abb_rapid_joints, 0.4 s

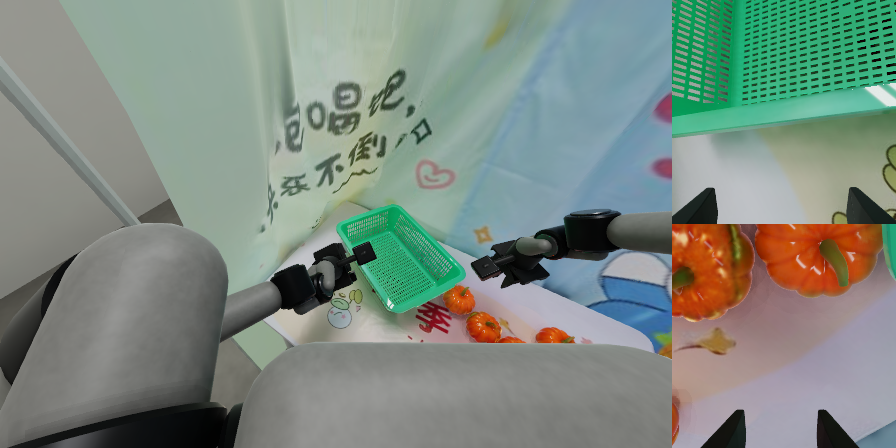R joints -68 72 -95 -97 -8 7 -46, 378 -358 162, 2 -5 -100, 97 24 0, 28. L joints -5 54 -52 -137 -9 43 -3, 426 30 163, 62 -43 -65, -78 -39 -48, 51. Torso joints 684. Base. Camera 66 61 685, 69 0 -72, 0 -100 1
T_ROB_R: MoveAbsJ [-68.2,71.6,-95.1,-97.2,-8.4,6.6,-45.7], vmax, fine, tool0;
T_ROB_R: g_MoveTo 27.8;
T_ROB_L: MoveAbsJ [-5.1,53.6,-51.8,-137.0,-9.1,43.3,-2.8], vmax, fine, tool0;
T_ROB_L: g_MoveTo 50.6;
Set_torso [683.8];
Set_base [0.0,0.0,0.0];

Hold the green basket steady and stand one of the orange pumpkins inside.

T_ROB_R: MoveAbsJ [-66.7,75.7,-95.8,-93.6,-11.6,-2.0,-42.4], vmax, fine, tool0;
T_ROB_R: g_MoveTo 28.4;
T_ROB_L: MoveAbsJ [-9.6,55.9,-58.0,-133.4,-13.9,36.2,-3.4], vmax, fine, tool0;
T_ROB_L: g_MoveTo 50.2;
